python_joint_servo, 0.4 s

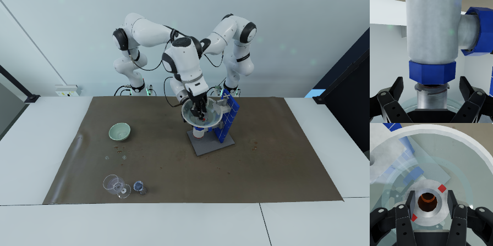R joints 32 21 6 -74 6 115 -27, 578 75 309, 17 32 -93, 90 -44 2, 50. L joints -54 13 -2 -117 93 105 50, 577 73 228, 89 42 -14, -43 90 0, 88. Camera 1044 -33 878, -59 3 -81, 2 100 2
right.servo_j([0.553, 0.371, 0.105, -1.291, 0.100, 2.013, -0.468])
right.gripper.move(0.050)
left.servo_j([-0.950, 0.222, -0.031, -2.039, 1.619, 1.835, 0.868])
left.gripper.move(0.088)

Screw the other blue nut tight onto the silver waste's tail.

right.servo_j([0.552, 0.356, 0.105, -1.369, 0.104, 2.051, -0.472])
left.servo_j([-0.944, 0.197, -0.025, -2.093, 1.681, 1.884, 0.833])
